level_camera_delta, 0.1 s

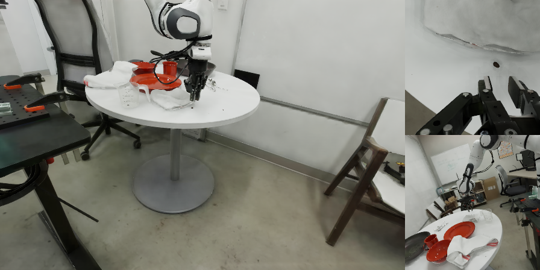R -2 302 781, 0 100 -1, 57 1 82, 27. Camera 350, 5 52 85, 100 -10 0

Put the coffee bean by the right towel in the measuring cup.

R495508510500500500499
